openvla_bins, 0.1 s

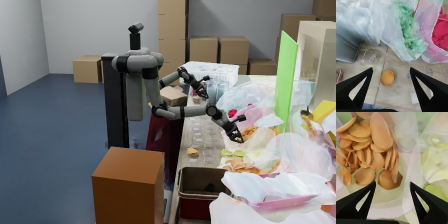R 410 152 1861, 70 67 22, -1 32 -95, 83. L 270 -119 2343, 70 65 29, 7 35 -94, 89. Base. Camera 833, 0 -94 -34

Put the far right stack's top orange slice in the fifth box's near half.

129 131 129 128 128 129 237 128 128 128 128 128 128 253 128 128 128
